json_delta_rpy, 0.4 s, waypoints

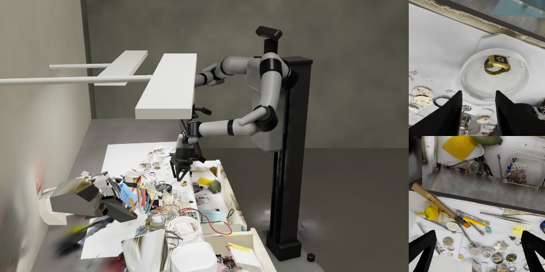R 304 -184 131, -1 2 -100, 2 100 2, 89. L 454 105 37, 21 3 -98, -12 99 0, 34. Camera 914 1700 828, -32 -88 -34, -94 34 0

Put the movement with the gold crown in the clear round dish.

{"left": {"position": {"x": 79.3, "y": -96.9, "z": 0.5}, "rotation": {"roll": -1.6, "pitch": 12.1, "yaw": 12.6}}}
